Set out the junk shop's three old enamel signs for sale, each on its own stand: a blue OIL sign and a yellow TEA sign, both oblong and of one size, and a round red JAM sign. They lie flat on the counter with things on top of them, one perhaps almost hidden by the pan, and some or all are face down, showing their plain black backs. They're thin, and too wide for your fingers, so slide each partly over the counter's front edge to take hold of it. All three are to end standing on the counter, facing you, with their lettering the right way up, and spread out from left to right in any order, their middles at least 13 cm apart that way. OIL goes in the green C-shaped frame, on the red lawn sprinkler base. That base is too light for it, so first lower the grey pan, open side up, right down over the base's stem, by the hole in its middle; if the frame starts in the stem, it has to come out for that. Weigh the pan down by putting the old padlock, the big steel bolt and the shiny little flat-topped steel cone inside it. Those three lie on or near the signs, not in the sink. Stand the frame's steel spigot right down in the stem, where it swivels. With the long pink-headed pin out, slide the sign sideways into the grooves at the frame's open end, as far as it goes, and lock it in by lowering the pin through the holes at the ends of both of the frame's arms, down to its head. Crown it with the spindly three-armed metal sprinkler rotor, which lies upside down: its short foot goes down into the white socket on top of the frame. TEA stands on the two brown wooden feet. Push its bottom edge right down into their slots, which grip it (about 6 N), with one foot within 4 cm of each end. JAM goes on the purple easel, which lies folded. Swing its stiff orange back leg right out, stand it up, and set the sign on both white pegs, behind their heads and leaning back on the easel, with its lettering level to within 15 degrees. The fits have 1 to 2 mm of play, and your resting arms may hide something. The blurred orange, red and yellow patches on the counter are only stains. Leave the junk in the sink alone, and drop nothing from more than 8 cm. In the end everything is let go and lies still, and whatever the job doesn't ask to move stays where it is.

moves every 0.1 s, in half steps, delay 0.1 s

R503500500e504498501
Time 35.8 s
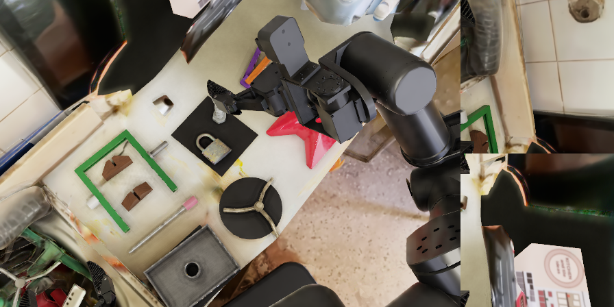C572 R495685351441555559571500570107e588694300 L419720266458527587590499544105e489696138

R510502501500498497500e516490503
R523502502501496493500e532478510
R534502504502496489500e546466512
R544502505502496486500e559454513
R551500503502494483500e569440514
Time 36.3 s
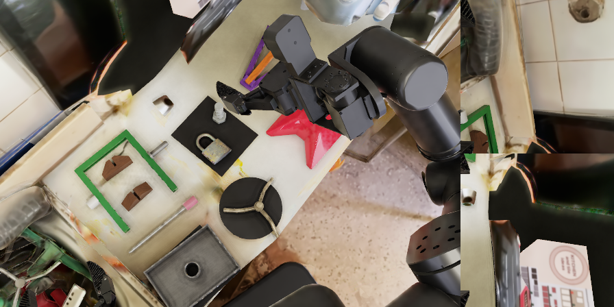C572 R501686351443559557568495573107e596687302 L419720266458527587590499544105e489696138

R559496500502492480500e574426513
R563494495502490477500e576412512
R563490493502490474500e574398508
R563488487501490472500e568384505
R561486480500490470500e559374500
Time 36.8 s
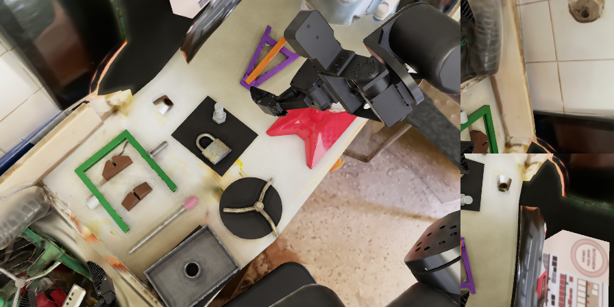C572 R516685349451570552559482579107e613664304 L419720266458527587590499544105e489696138

R558484474498490469500e548368495
R554484470498490469500e536362490
R549484466496490469500e522360485
R543484461494490468500e508362483
R536486457494492468500e492364479
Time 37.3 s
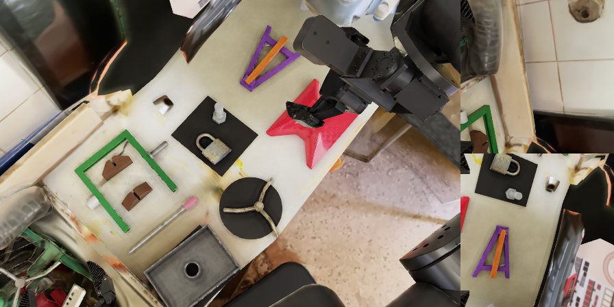C572 R528681340467583545544472585107e621632302 L419720266458527587590499544105e489696138

R535486459494494471500e483372474
R529490459496494472500e476386473
R525492461494496473500e466398475
R519496461495496476500e462412476
R517496467495496479500e463426478
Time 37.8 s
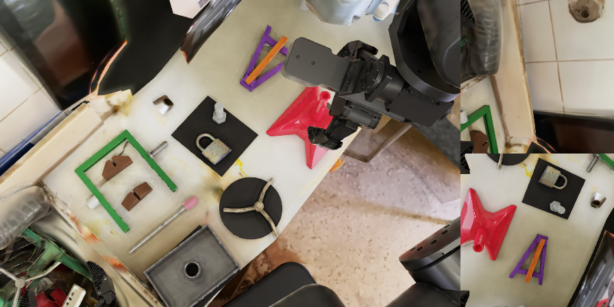C572 R535678329485591539533468589107e616605296 L419720266458527587590499544105e489696138

R513498471496498483500e468442482
R509498478498498487500e474458487
R504500487498498493500e484476491
R503502494e493490496
hold
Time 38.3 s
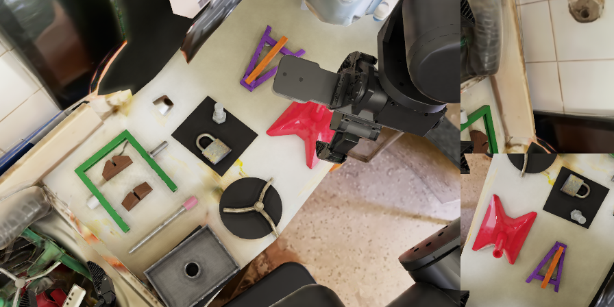C572 R537678325493593536529467590107e610594293 L419720266458527587590499544105e489695137

hold
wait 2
L535476488496514502500
L570452480492528503500
L585438472487536505500e451424423
L586440470487536505500e445420426
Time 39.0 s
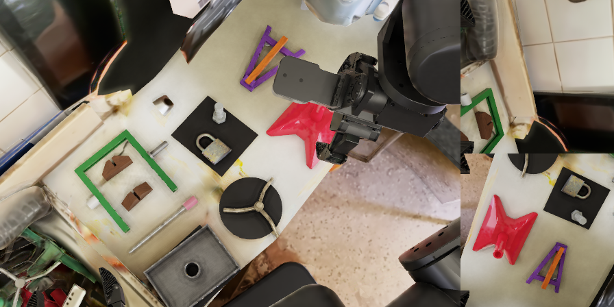C572 R537678325493593536528467590107e610594293 L433711263475532591597503525105e486688130

L550464481493522505500
L515490492497506500500
hold
hold
hold
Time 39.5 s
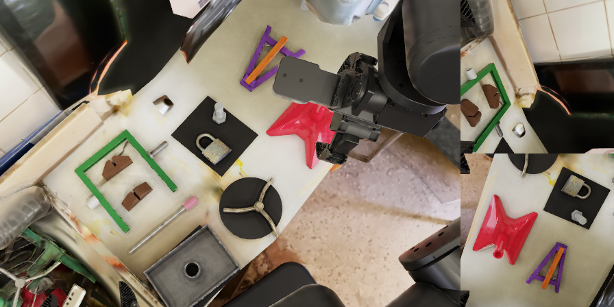C572 R537678325493593536528467590107e610594293 L437708261480534592598504519105e480681123

hold
L503498503e496500499
L507500507500506500500e484502499
L518500513500512500500e465504500
L521502519499518499500e445504501
L527504521499522499500e427504504
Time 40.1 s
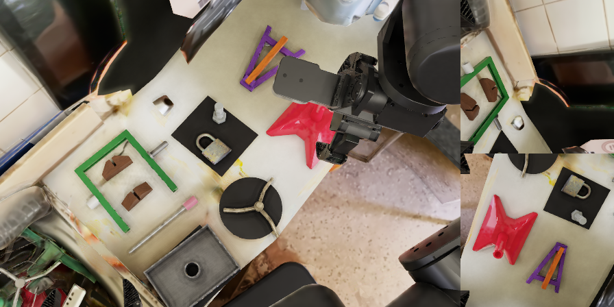C572 R537678325493593536528467590107e610594293 L440708263488534593599503512105e473681124

L527504524497526500500e413502507
L532504524494532500500e399498514
L532502524492534503500e386490521
L528502520490536505500e378480527
L523502516489536506500e374466535
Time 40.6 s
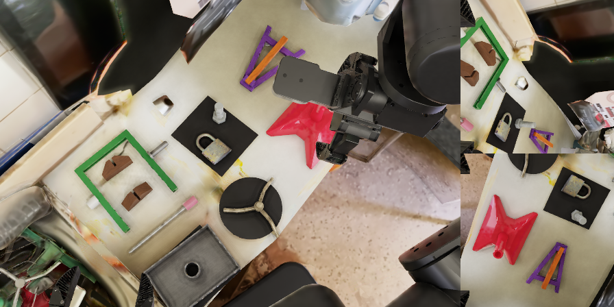C572 R537678325493593536528467590107e610594293 L450709269517540590598502480105e445677129

L515500513486536509500e373452542
L510496509483536509500e375438552
L500492506481534512500e383424558
L493488502478532515500e391408563
L487480499478528518500e404392567
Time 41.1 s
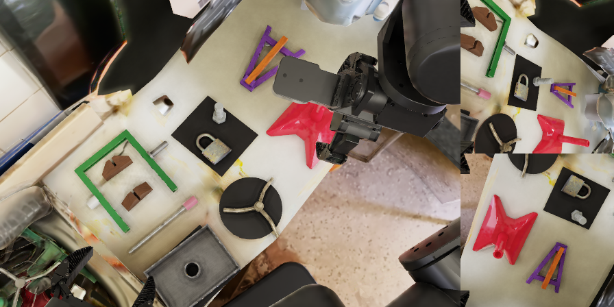C572 R537678325493593536528467590107e610594293 L453707270539556573587503451105e418659142

L480472498478526518500e423380568
L479468497475522518500e440372570
L474462496476518521500e458366570
L481458494476516521500e478364566
L474450493477510522500e499362558
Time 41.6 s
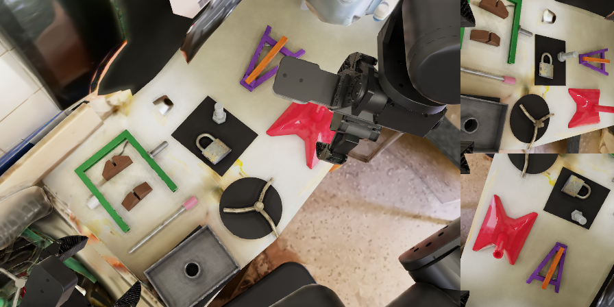C572 R537678325493593536528467590107e610594293 L450700268541574553577503437105e406631157

L478446494479508524500e515366554
L484448494480506522500e528376550
L488448495481504521500e539386543
L491452495484500518500e547398537
L497456494487500518500e551410530
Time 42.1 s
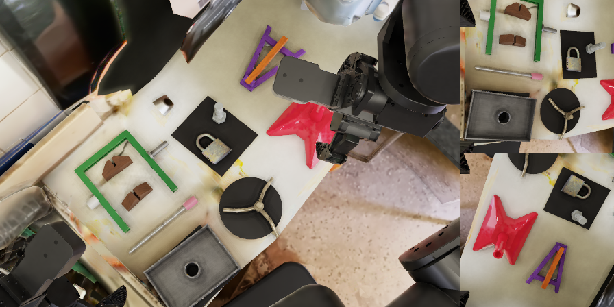C572 R537678325493593536528467590107e610594293 L448688266529589536574503433105e411602169

L500462494488498516500e551424524
L501468496491498513500e548438522
L500474497493498510500e540452515
L501480499493498507500e530466511
L501488499496498504500e519480509
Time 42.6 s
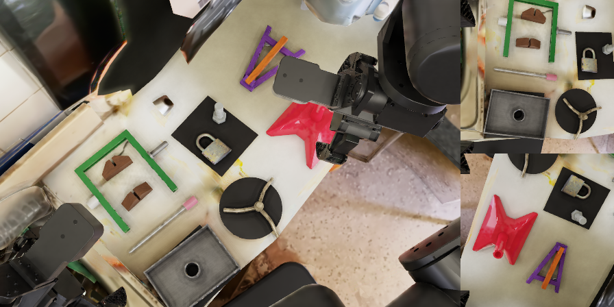C572 R537678325493593536528467590107e610594293 L448681264520594528575504433105e421587174

L500494500e507492501
hold
hold
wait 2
R500502503e500500500
R505508510499504501500e507510504
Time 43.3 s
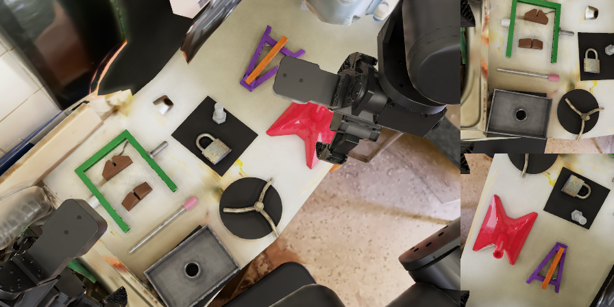C572 R537678325493593536528467590107e611595293 L448680264519594528575505434105e423585175

R509520517497506506500e517524508
R514534523496508510500e529542510
R515550525493510510500e535556515
R515564522492510512500e535570521
R512578519491508513500e538584521
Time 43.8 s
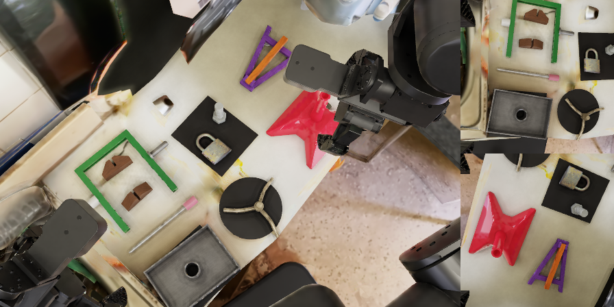C572 R541688331489593535537471589107e616606296 L448680264519594528575505434105e423585175

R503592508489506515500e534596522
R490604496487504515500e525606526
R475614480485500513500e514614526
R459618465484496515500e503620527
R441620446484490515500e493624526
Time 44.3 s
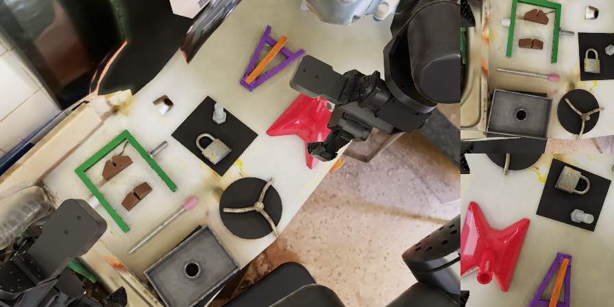C572 R537714331478594527541484590107e621631301 L448680264519594528575505434105e423585175

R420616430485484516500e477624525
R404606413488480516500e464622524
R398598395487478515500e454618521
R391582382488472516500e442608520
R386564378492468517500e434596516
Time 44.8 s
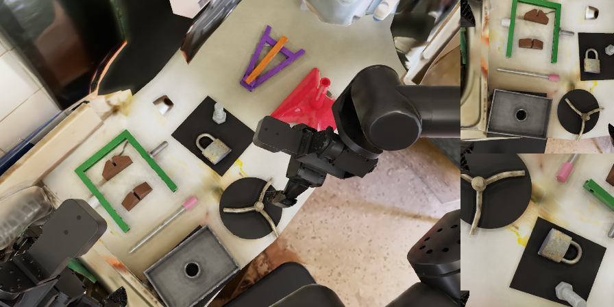C572 R514739311462591513526497597107e613660307 L448680264519594528575505434105e423585175

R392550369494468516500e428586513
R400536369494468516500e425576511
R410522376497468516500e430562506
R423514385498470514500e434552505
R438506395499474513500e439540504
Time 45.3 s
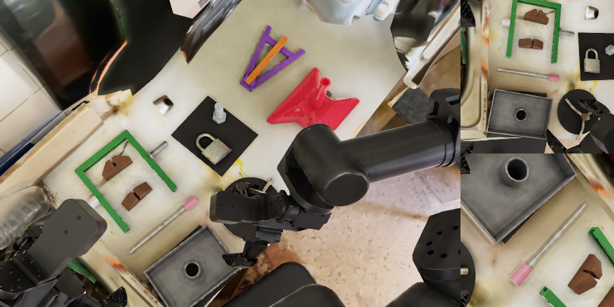C572 R490747282448585499499501600107e597678309 L448680264519594528575505434105e423585175

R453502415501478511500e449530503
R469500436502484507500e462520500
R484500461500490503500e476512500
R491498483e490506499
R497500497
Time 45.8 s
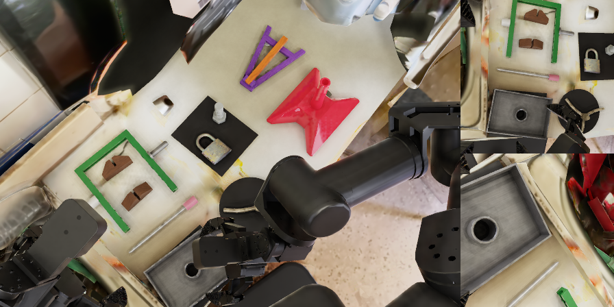C572 R483748268444582493487500599107e588683310 L448680264519594528575505434105e423585175

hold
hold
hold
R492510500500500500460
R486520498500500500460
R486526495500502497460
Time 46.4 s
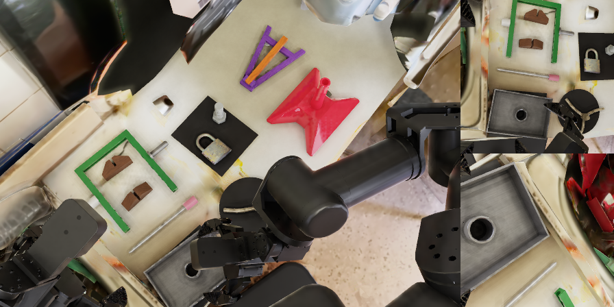C572 R481749269443582493487499599094e587684309 L448680264519594528575505434105e423585175

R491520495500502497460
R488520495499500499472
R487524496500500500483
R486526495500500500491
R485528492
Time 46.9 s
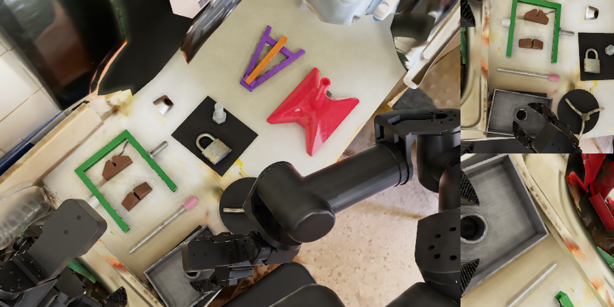C572 R477754268444582494487499599052e583687308 L448680264519594528575505434105e423585175

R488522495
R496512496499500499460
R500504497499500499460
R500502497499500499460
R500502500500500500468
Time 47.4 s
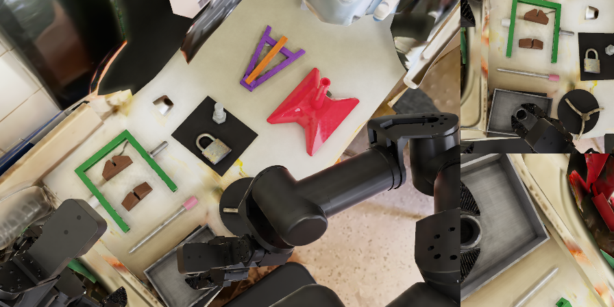C572 R476757268444583493487500599032e581688308 L448680264519594528575505434105e423585175

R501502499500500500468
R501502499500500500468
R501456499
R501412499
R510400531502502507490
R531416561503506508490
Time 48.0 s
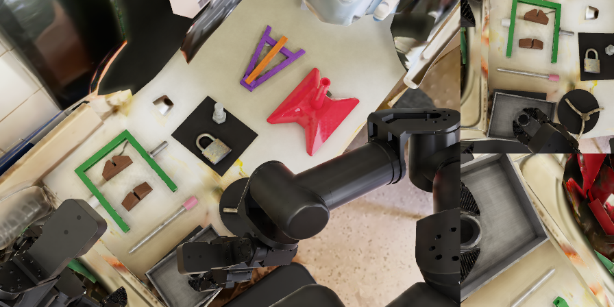C572 R478745268444583492487501599033e585684309 L448680264519594528575505434105e423585175

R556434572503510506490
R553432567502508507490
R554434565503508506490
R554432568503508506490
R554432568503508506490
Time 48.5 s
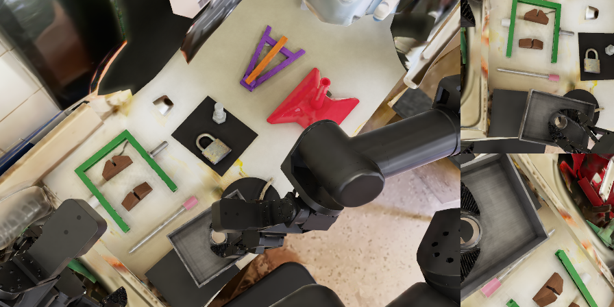C572 R493730284441581496494501600033e604665310 L448680264519594528575505434105e423585175

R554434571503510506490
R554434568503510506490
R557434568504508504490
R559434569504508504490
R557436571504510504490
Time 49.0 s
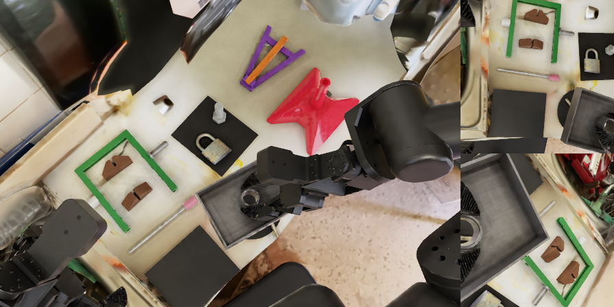C572 R507715300438579500502501600033e622640302 L448680264519594528575505434105e423585175

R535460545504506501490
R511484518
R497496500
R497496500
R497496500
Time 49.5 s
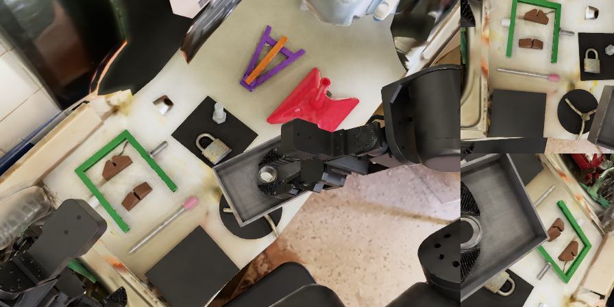C572 R512710306438579504505499600033e628628294 L448680264519594528575505434105e423585175

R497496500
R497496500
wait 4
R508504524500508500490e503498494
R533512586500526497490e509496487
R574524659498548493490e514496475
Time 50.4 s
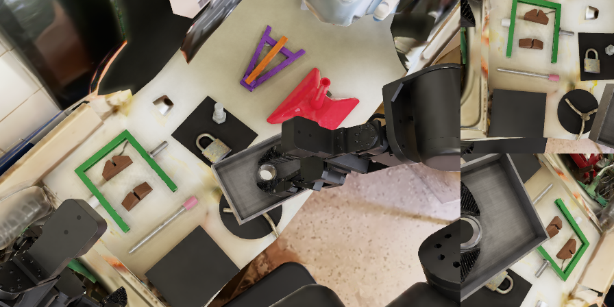C572 R516711316440579510515500599033e629628292 L448680264519594528575505434105e423585175

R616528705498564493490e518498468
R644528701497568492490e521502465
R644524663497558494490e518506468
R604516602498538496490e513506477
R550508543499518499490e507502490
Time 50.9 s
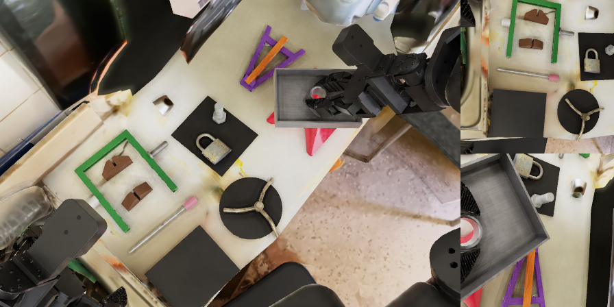C572 R543716353453582532556500583033e632628287 L448680264519594528575505434105e423585175

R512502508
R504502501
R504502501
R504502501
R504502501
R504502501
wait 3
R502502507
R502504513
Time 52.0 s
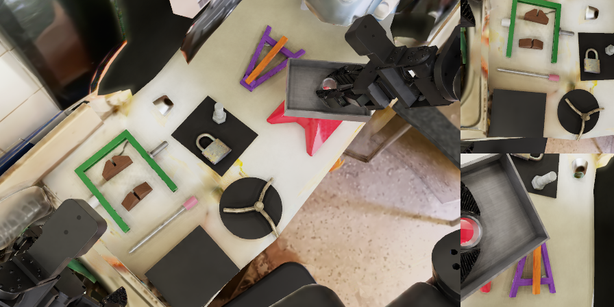C572 R545717354453582533558500582033e633629286 L448680264519594528575505434105e423585175

R499506513
R498506511
R499504510
R498502509
R498502509
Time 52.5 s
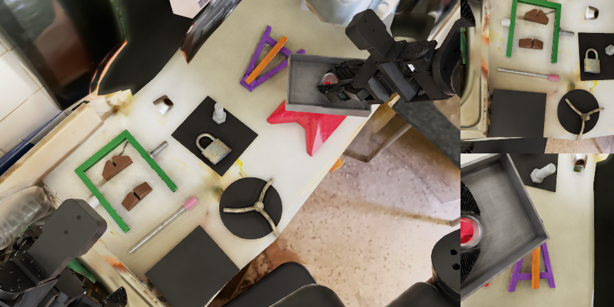C572 R545718357454582533558500582033e632630287 L448680264519594528575505434105e423585175

R498502509
R498502509
R498502509
R498502509
R498502509
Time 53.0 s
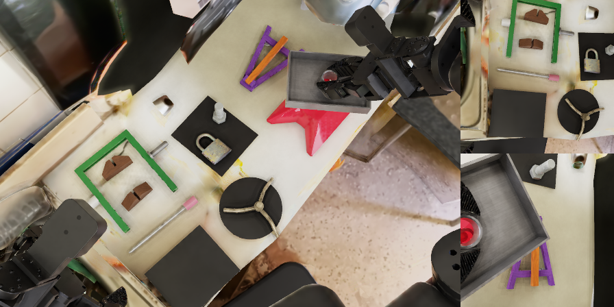C572 R545719360454582533558500582033e631631289 L448680264519594528575505434105e423585175

R498502509
R498502509
R498500509
R496500504
R496498502
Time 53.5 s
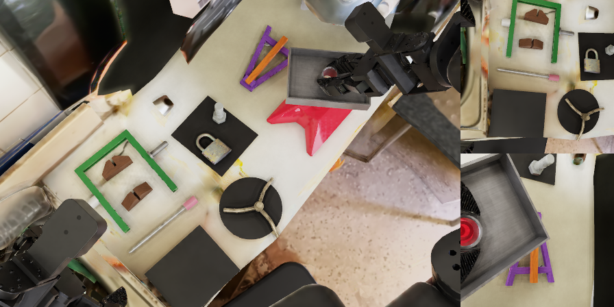C572 R546719361454582533558500582033e631631290 L448680264519594528575505434105e423585175

hold
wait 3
R494502500503500500490
R493504502504500501490
R493510499
R498512496
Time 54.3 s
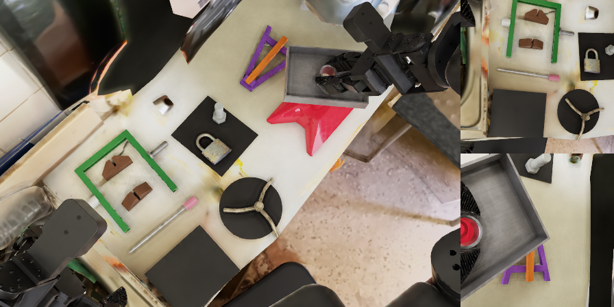C572 R544720362453581534558499582033e631631290 L448680264519594528575505434105e423585175

R500512497
R501512499
R501514499
R504518496
R500500500500500500490
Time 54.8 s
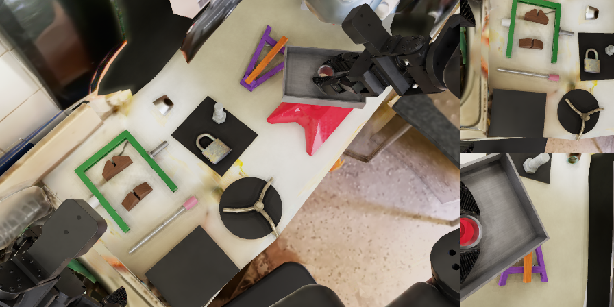C572 R543720363452580535557498582033e631632290 L448680264519594528575505434105e423585175

R500500500
hold
hold
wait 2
R505492494
R509484490496500499490
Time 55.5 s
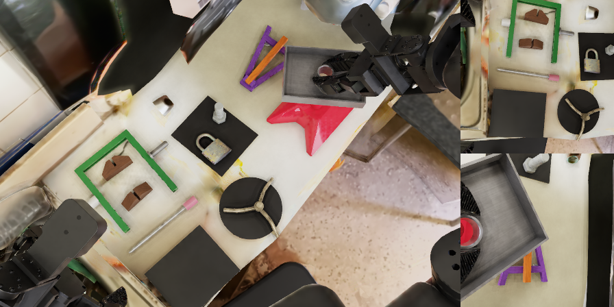C572 R544720362452581535558499582033e631632290 L448680264519594528575505434105e423585175

R507484493
R500488503
R499494501
R499496501
R499496501
R499496501
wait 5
R499504501501500501490
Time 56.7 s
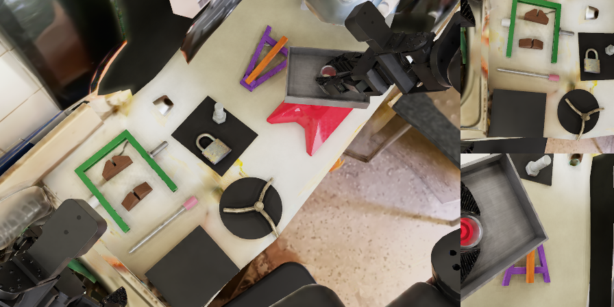C572 R545718361453581533557500582033e631631289 L448680264519594528575505434105e423585175

R500506503504500504490
R503510500
R505512494
R501508496
R503506497
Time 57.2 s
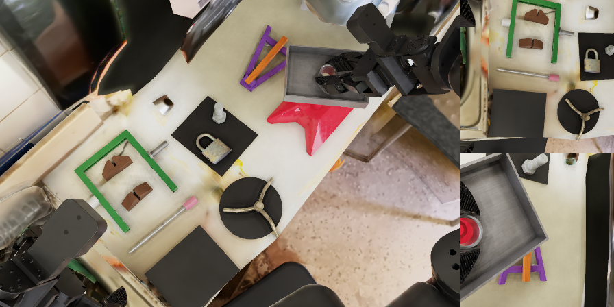C572 R544719362451580535558499582033e631631289 L448680264519594528575505434105e423585175

R501504499
R501504499
R501504499
R501504499
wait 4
R501504499
R501506499497500500490
R500508500
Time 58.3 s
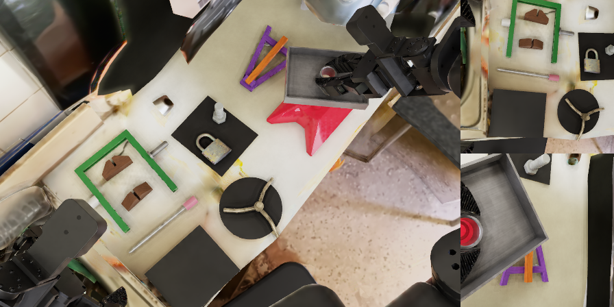C572 R545720361451580534557500582033e631631289 L448680264519594528575505434105e423585175

R499508501
R499508499
R500508500
R499508501
R499508501
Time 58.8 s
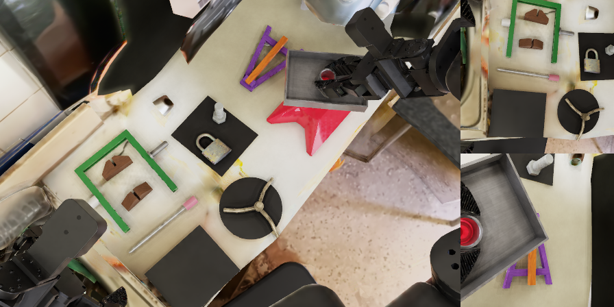C572 R545722361451580534557500582033e631631290 L448680264519594528575505434105e423585175

R500506500
R501502501
hold
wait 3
R499510501
R499522501
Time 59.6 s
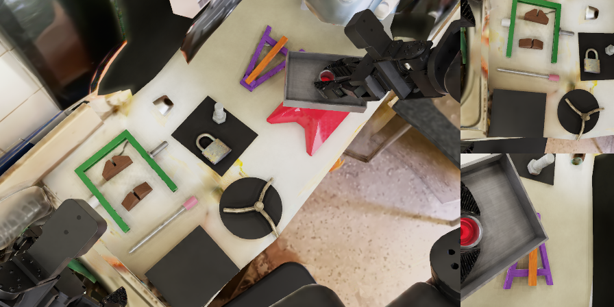C572 R545723362451580534557500582033e631632290 L448680264519594528575505434105e423585175

R501532499
R501532499
R501532499
R499526499
R501528499
